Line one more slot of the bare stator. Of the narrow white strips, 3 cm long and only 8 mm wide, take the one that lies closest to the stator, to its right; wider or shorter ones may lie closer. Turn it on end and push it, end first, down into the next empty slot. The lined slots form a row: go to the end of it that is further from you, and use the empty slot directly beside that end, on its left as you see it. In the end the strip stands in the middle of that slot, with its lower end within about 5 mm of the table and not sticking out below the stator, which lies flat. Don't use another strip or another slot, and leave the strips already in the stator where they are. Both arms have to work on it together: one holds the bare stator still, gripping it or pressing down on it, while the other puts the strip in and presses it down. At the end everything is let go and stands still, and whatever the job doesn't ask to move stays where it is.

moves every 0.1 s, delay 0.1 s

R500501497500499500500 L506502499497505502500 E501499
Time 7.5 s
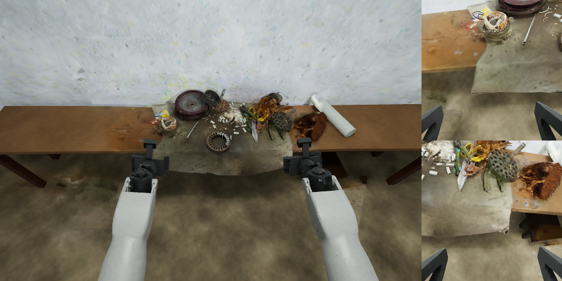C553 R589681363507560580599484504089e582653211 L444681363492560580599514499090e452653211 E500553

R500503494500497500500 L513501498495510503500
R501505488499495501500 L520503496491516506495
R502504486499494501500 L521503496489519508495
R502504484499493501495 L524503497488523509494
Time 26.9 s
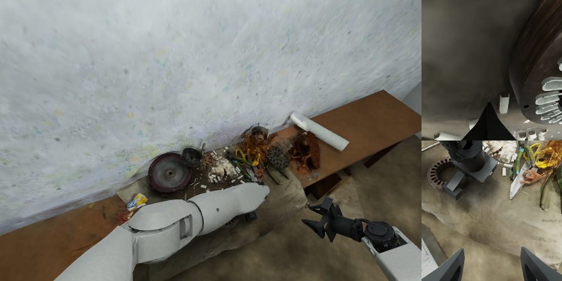C554 R582699306442564550565500576055e622634174 L528743340477594526405484475000e462636273 E500553

L504500500
L506500500
L507500500
L506499500
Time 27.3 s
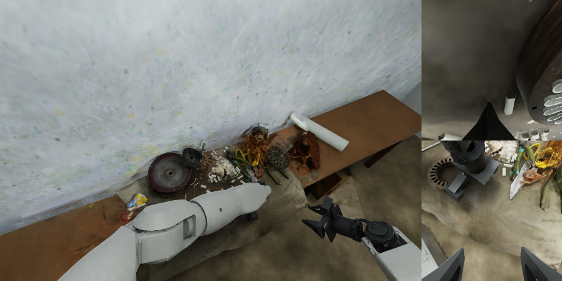C554 R582699306442564550565500576055e622634174 L529744340477594526405483474000e464636273 E500553

L503499500
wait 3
L499496501
L499492500
L500487500501500500514
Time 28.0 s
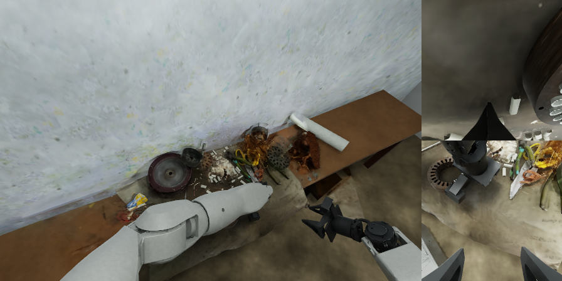C554 R582699306442564550565500576055e622634174 L530743340477594525405483475000e465636273 E500553

L499484501502500499506
L497480501505499497508
L496478500508499495500
L494479498510499493516
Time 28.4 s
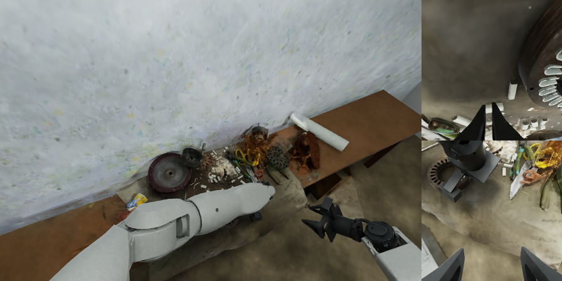C554 R582699306442564550565500576055e622634174 L532735338482593531404490474010e457636274 E500553

L493480496510499492512
L493490497507500495508
L494501497503500499500
L497504499e500505494
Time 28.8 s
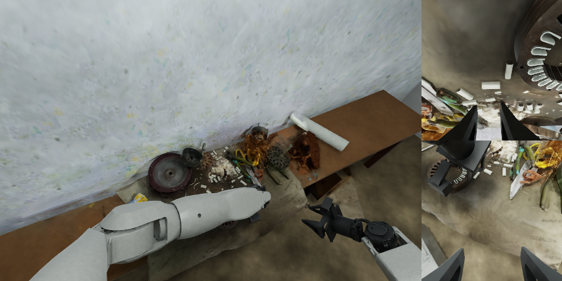C554 R582699306442564550565500576055e622634174 L530730338488591540404499473023e447636273 E500553

L501501499e502504495
L502501499
hold
hold
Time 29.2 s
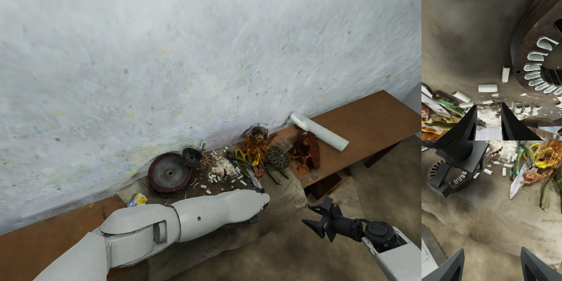C554 R582699306442564550565500576055e622634174 L530731338488591540404499473023e447637272 E500553

hold
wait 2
L498500501496500498500
L496501502493499497500
L492501506489499496500
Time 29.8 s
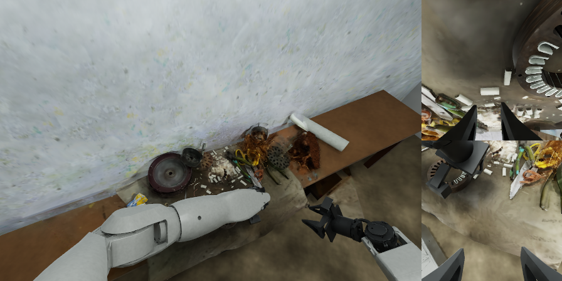C554 R582699306442564550565500576055e622634174 L531731337491593535404500473023e447637272 E500553

L486502508487499497500
L482503510485499496496
L484503510485499496500
L489502508490499497500
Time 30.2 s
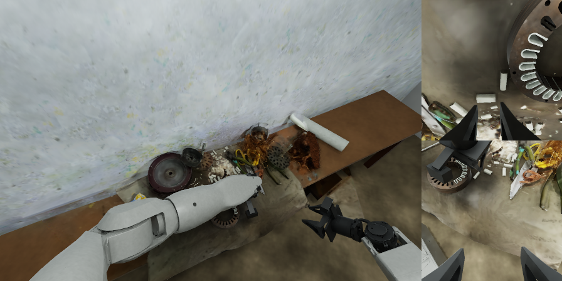C554 R582699306442564550565500576055e622634174 L528732339495598517404500473020e446636274 E500553

L491503506493499498500
L493504503492499498500
L495504502491499497500
L495504503493500498500
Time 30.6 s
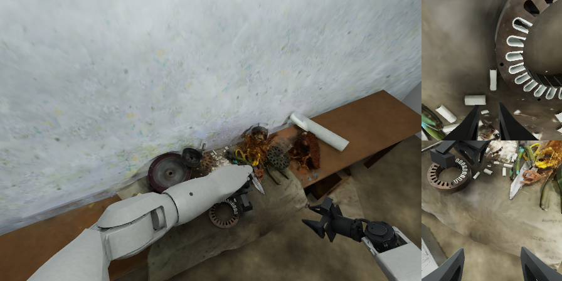C554 R582699306442564550565500576055e622634174 L524734340499600502404500472019e447634276 E500553

L497504503497500499500
L500506502
L501504500
hold
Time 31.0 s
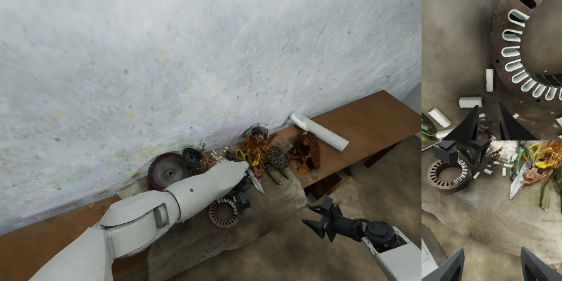C554 R582699306442564550565500576055e622634174 L523735342500600500404500472019e449634276 E500553

hold
hold
L500507500
L500513499
L500515498
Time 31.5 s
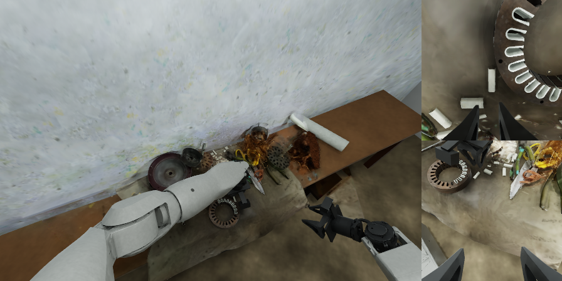C554 R582699306442564550565500576055e622634174 L523737343500600500404500472019e450634276 E500553

L501511496
L501508498
L500507500
L500508500
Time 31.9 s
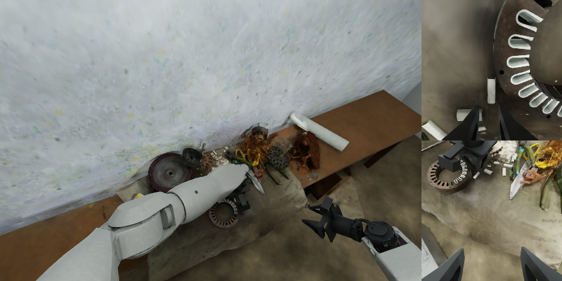C554 R582699306442564550565500576055e622634174 L523741342500600500404500472019e453635275 E500553

L500508499
L500508498
L500508498
L500505498
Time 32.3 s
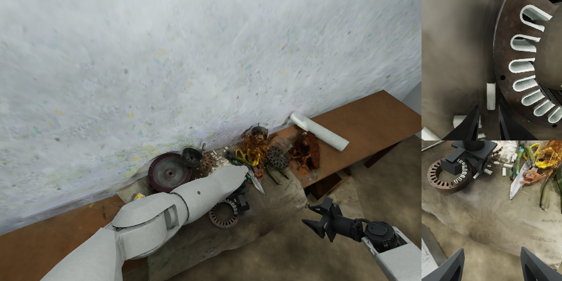C554 R582699306442564550565500576055e622634174 L523743342500600500404500472019e455635275 E500553

L500502499
L500501499
hold
L501501499499501500495
L501500500499501500495
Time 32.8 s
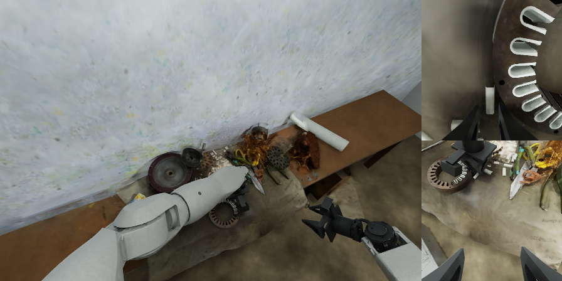C554 R582699306442564550565500576055e622634174 L523744342500600500404500472018e455635275 E500553

L501500500500500500493
L500500500500500500494
L499500500500500500495
L499500500500500500495
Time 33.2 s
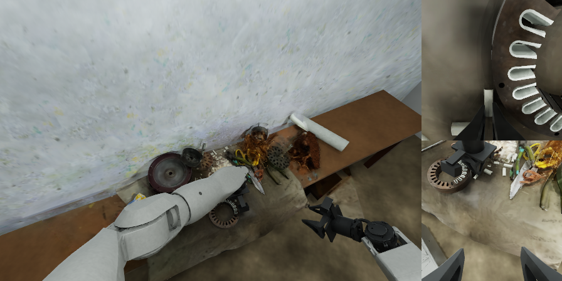C554 R582699306442564550565500576055e622634174 L523744341500600499404500472007e456635275 E500553

L499500500500500500495
L499500500500500500495
L500500500500500500506
hold
L500498500
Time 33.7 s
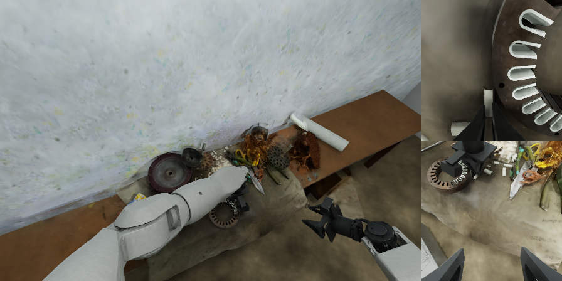C554 R582699306442564550565500576055e622634174 L523744341500600499404500472007e456635275 E500553

L500495500
L501492500500495500500
L499491500500489500500
L501494500500481500500
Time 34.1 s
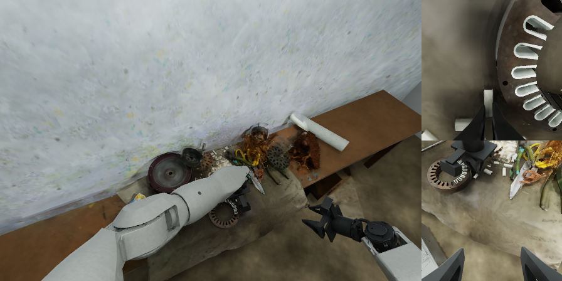C554 R582699306442564550565500576055e622634174 L524741342500600500406500466007e455636274 E500553

L501499498500476500500
L504502494499476500500
L505503493499476500500
L508506495499479499500
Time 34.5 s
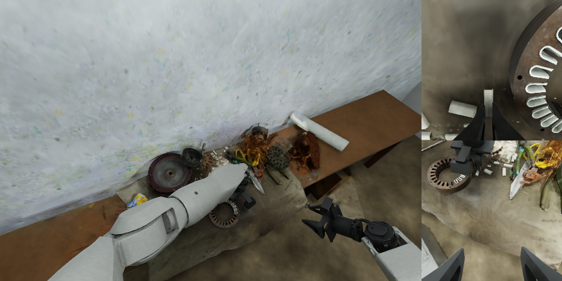C554 R582699306442564550565500576055e622634174 L523741342500600500424500435007e456638272 E500553

L508510496499482499500
L504510496499490500500
L503507496
L501503499
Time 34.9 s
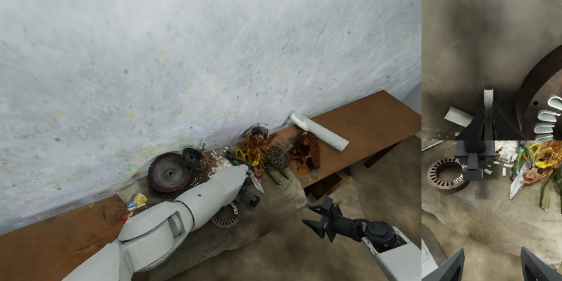C554 R582699306442564550565500576055e622634174 L525743341500600499435500424007e459639270 E500553

hold
hold
hold
hold
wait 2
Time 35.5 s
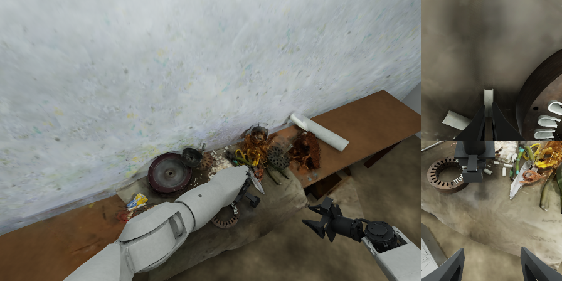C554 R582699306442564550565500576055e622634174 L525744341500600499435499424007e460639270 E500553

hold
hold
L500500499500500500517
L500500500500500500517
L500500500500500500510
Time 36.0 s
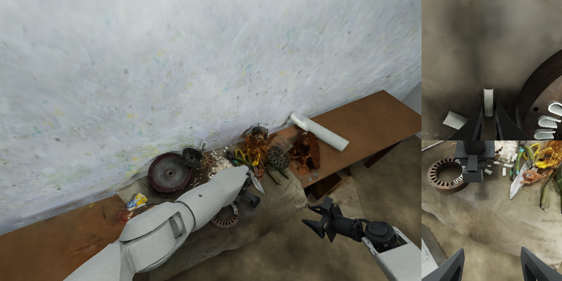C554 R582699306442564550565500576055e622634174 L525744341500600499435499424017e460639270 E500553

hold
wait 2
L500498500502500502500
L501495499503500504500
L502493498506500507500
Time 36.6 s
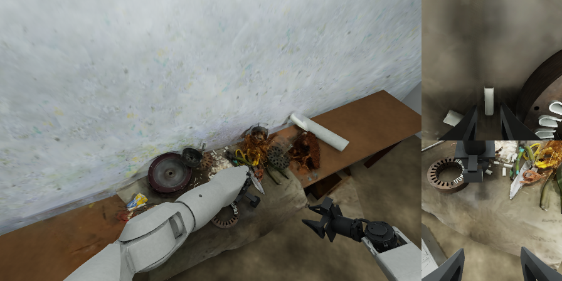C554 R582699306442564550565500576055e622634174 L525744341499600500435499424023e460639269 E500553

L503492498509501510500
L503494497511501513500
L503496497511500514500
L508498496512500514500
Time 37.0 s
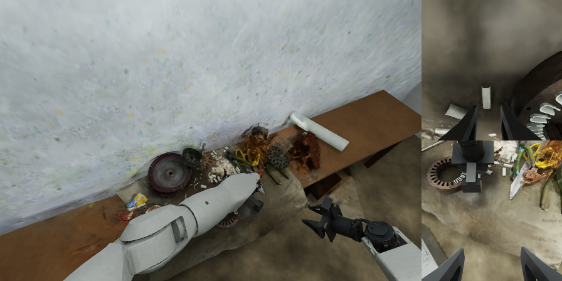C554 R582699306442564550565500576055e622634174 L525742339483598513435499424023e461640269 E500553

L510499497512500514500
L508500498507501508500
L505502499503500503500
L498505502
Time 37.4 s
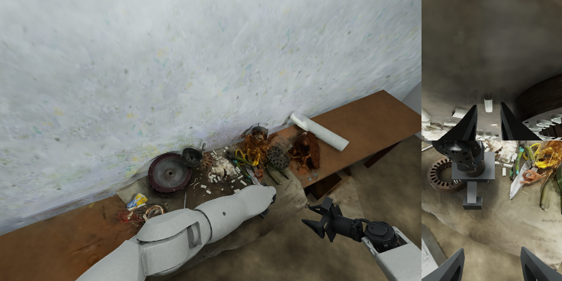C554 R582699306442564550565500576055e622634174 L529742337470592526434499425023e468640267 E500553

L496506502
L498504500
L501502500
L502502499
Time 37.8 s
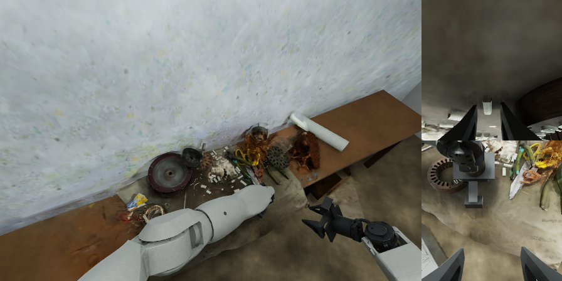C554 R582699306442564550565500576055e622634174 L527743339468591527435499424023e469640267 E500553

L502501499
hold
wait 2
L500500500500500500495
L500500500500500500495
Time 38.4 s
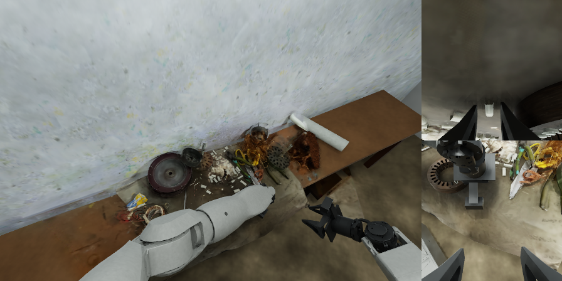C554 R582699306442564550565500576055e622634174 L528743338468591527435500424020e470640267 E500553

L500500500500500501492
L500500500500500501493
L501500500500501500494
L500500500500500500495
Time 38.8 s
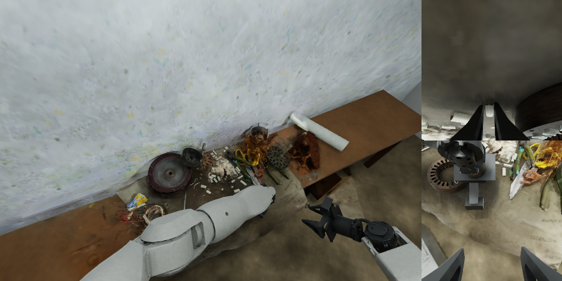C554 R582699306442564550565500576055e622634174 L528743338468591527435499424010e470640267 E500553

L498500501500500500495
L499500500500500500495
L499500500500500500495
L499500500500500500495
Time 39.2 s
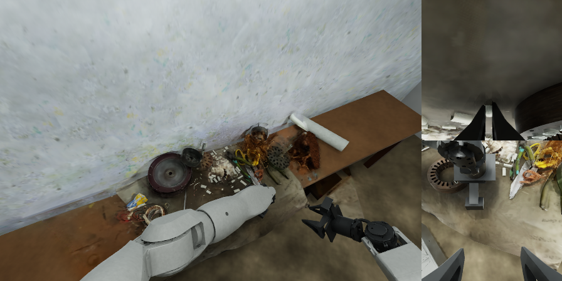C554 R582699306442564550565500576055e622634174 L528743338468591527435499424006e470640267 E500553

L499500500500500500506
hold
L500496501
L500492500500499499500
L499485500500499498500
L498481501501498497500
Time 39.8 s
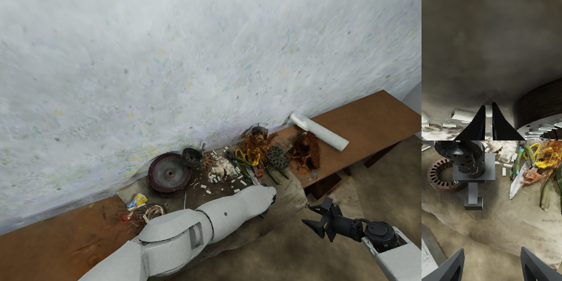C554 R582699306442564550565500576055e622634174 L528742337469591526435500424007e468640267 E500553

L494478503501495493500
L492477502500493489500
L486479498500489484500
L482482495500486480500
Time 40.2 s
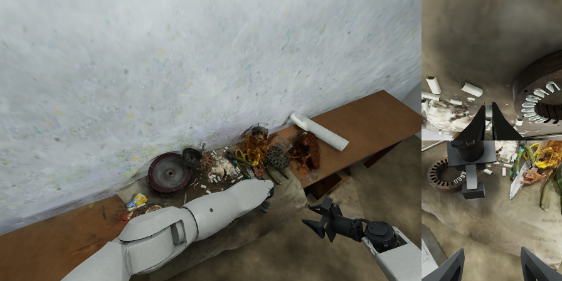C554 R582699306442564550565500576055e622634174 L528731339479595525442509419007e456640267 E500553

R491502501501498499495 L479488490499485478500
R483505501501496499495 L479492488498485478500
R470509503501493498492 L480494487499485478500
R465511506502492497492 L482496487499486478500
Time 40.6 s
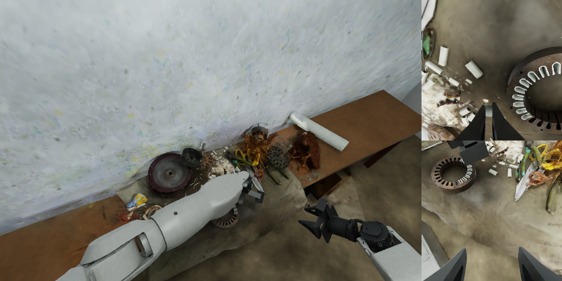C554 R577701305441565547562499579049e622635176 L522724339506597523466524409007e439645258 E500553

R459511509503491498492 L484498485498486478500
R457511510504491498492 L485499486498486477500
R456512510504491497492 L486501486499486477500
R455512510503491497492 L487502485498486478500
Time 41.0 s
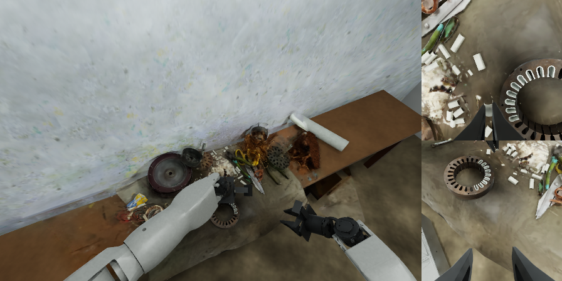C554 R560707307437566541550494586037e618640183 L516720338533591527496530405007e429649242 E500553

R456513510503491498492 L487504484498486478500
R458513511503492498492 L489504486499486477500
R460515511503493498492 L488506486499486477500
R460516510502494498492 L490507486498486477500
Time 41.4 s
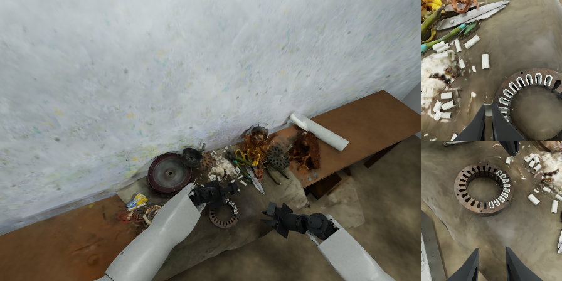C554 R543713309435568535539490592024e612645191 L509720336554576536525526407007e427653225 E500553

R464519510502496499492 L492507487498486476500
R467520510502498500492 L494506488499486476500
R473522509501499500493 L491510489498486477500
R477522507500500500494 L491513489498486477500
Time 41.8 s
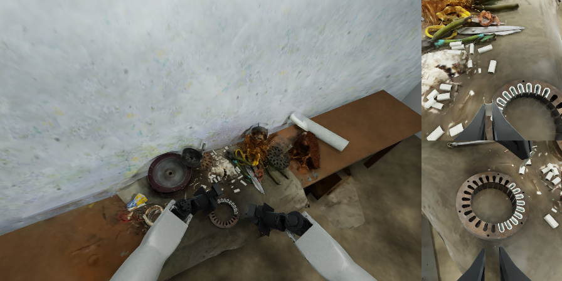C554 R529722312435568532533487593012e604650198 L504720333568555548551512415007e430655211 E500553

R485520506500500500495 L496518492499490485500
R490518505500500500495 L501522493499495493500
R496514503 L504515497499499497500
R499509503 L503508501
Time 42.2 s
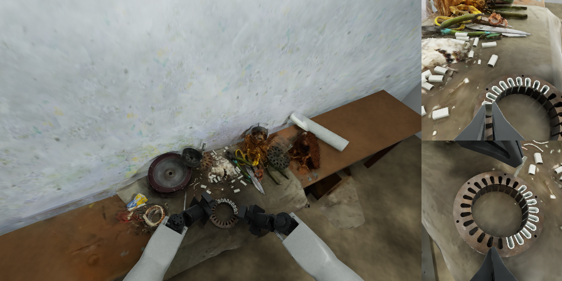C554 R523730313434568532533488594000e598652202 L501728330571544555562500421007e435656205 E500553

R499504501 L502501503
L502499502
L503499501
L503499500
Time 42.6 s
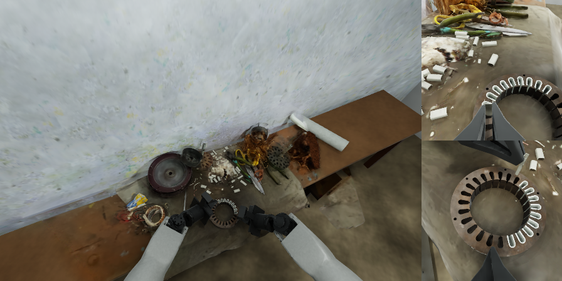C554 R524732313435569532533488594000e597653203 L501728331571543556562500421007e436656206 E500553

L502499500
hold
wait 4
R499503502 L500501501
R498507504 L500503501
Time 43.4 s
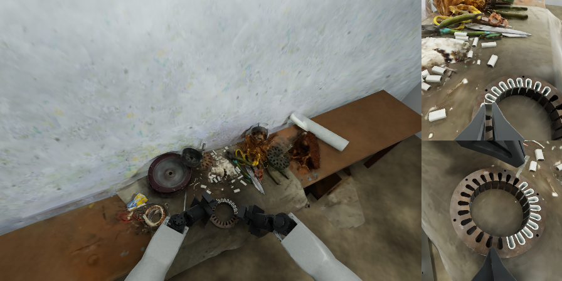C554 R523732314435568532533488594000e597653203 L502728331571543556562500421007e436657206 E500553

R498508504 L500504501
R498506504 L500503502
R498506503 L500503501
R499507502 L499502502
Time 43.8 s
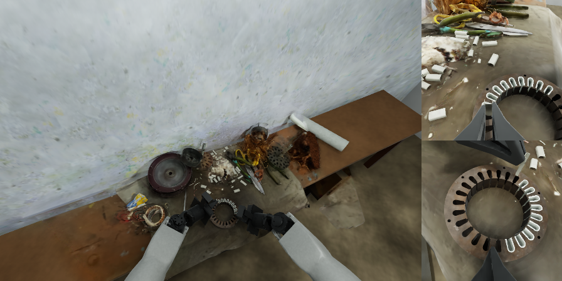C554 R523735315435568532533488594000e595653205 L502729331571543556562499422007e436657207 E500553

R499507501 L499503501
R500505500 L500502501
R500504500 L500502501
hold
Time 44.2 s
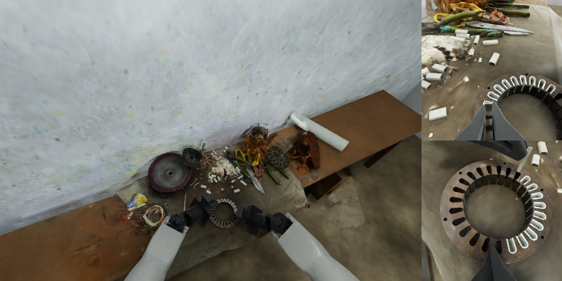C554 R523737315435568532533488594000e594654206 L501730332571543556562499422007e437657208 E500553

hold
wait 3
R501501499
hold
hold
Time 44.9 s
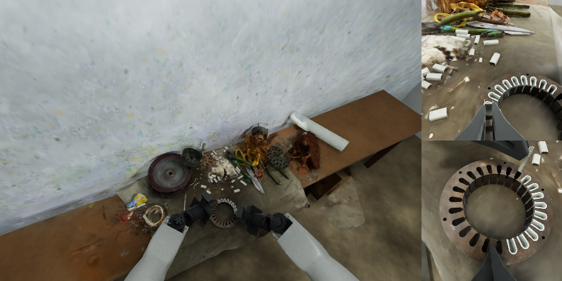C554 R522737315435568532533488594000e594654206 L501730332571543556562499422007e437657208 E500553

hold
R504506497
R505507497
R505506497
R505506497
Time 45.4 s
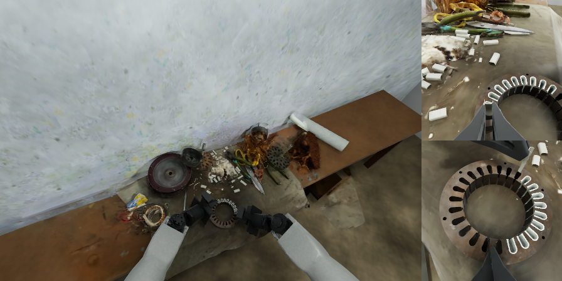C554 R523738315434567533533487594000e594654206 L501730332571543556562499422007e437657208 E500553

R504506497
R504506497
R504506497
R504507497
R504507497
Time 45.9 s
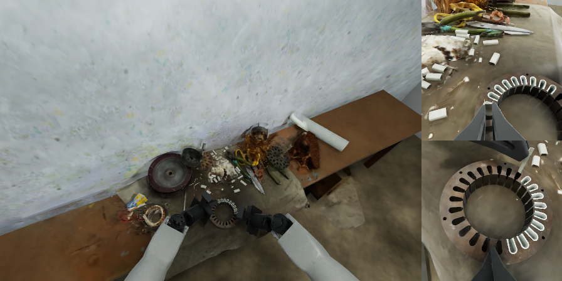C554 R522738315433567533533487594000e594654206 L502730332571543556562499422007e437657208 E500553

R505507497
R505507497
R505508497
R505508497
R505508496
R505508496
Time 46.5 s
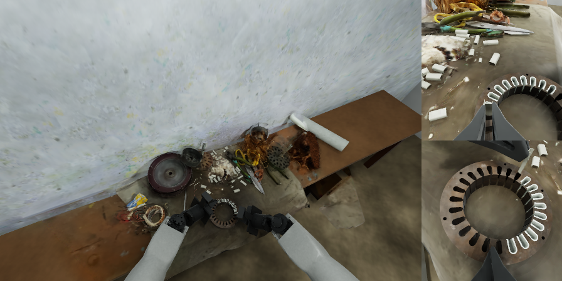C554 R522738315433566533533487594000e594654206 L502730332571543556562499422007e437657208 E500553

R506508496
R506508496 L500502500
R505509496 L499505500
R506509496 L499506500
R506509496 L500505501
R506509496 L501502501
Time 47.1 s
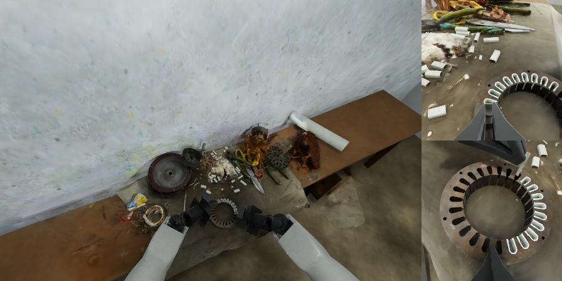C554 R522738315433566533532487594000e594654206 L501732332571543556562499422007e437657209 E500553

R506509496
R506509496
R506509496
R506509496
R506510496
R506510496
R506510496
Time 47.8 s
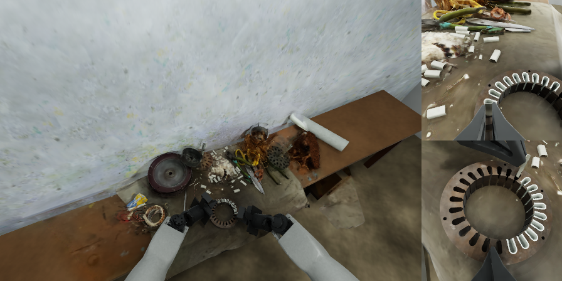C554 R522738316432566533532487594000e594654206 L501732332571543556562499422007e438657209 E500553

R506510496 L500501499
R506509496 L499502500
R507509496 L500503500
R507510496 L500504500
R506510496 L500504500
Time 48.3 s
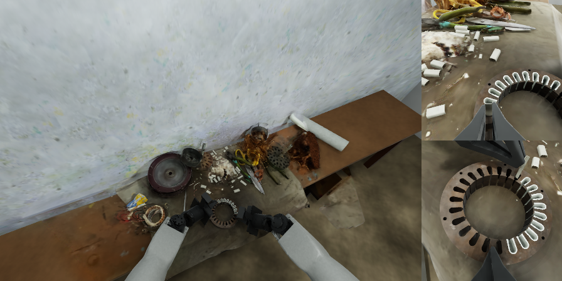C554 R522738316432566533532487594000e594654206 L501733332571543556562499422007e438657209 E500553

R506510496 L500504500
R506510496 L499504500
R506510496 L499504501
R507510496 L500505501
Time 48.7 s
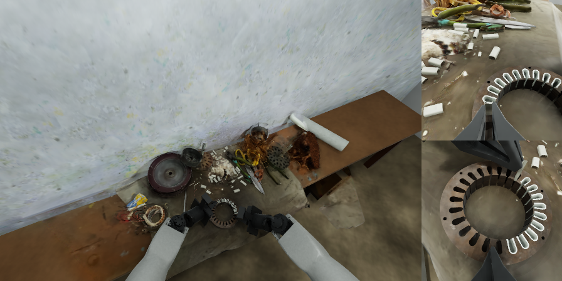C554 R522738316432566533532487594000e594654206 L501735332571543556562499421007e438657210 E500553

R507510496 L500505500
R507510496 L500503500
R506509496
R506509496
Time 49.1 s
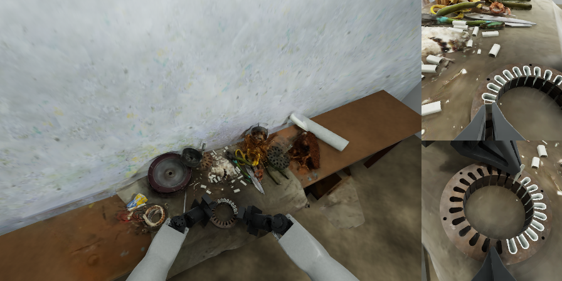C554 R522738316432566533532487594000e594654206 L501736332571543556562499421007e439657210 E500553

R506510496
R506510496
R506510496
R507510496
R507510496499501498500
R507510496 L500500500500500500514
R506510495498501497500 L500500500500500500510
R506510495498501497500 L500500500500500500505
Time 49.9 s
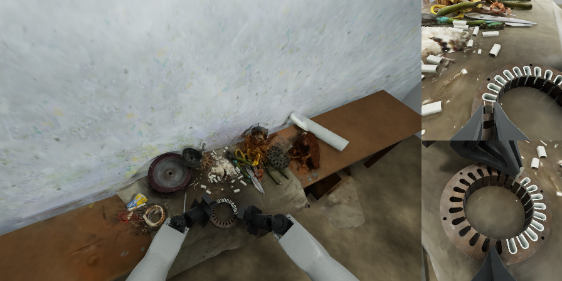C554 R522738316432565533532486594000e594654206 L501736332571543556562499421014e439657211 E500553

R506510495498501497500
R507510495498501497500
R507510495498501497500
R506510495498501497500 L500498500
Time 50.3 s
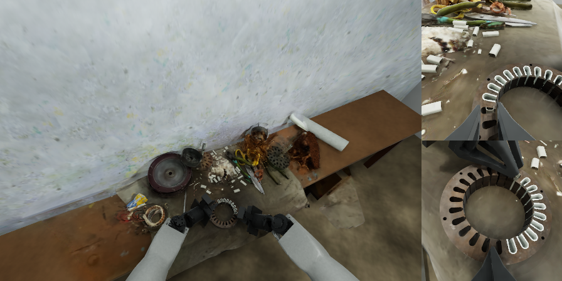C554 R522738316432565533532486594000e594654206 L501736332571543556562499421017e439657211 E500553

R506510495498501497500 L500497500
R507510495498501497500 L499494500
R507510495498501497500 L499490500
R507510495498501497500 L503492502500500500495
R507510495498501497500 L504496503500500500495
R507511495498501497500 L504499503500500500495
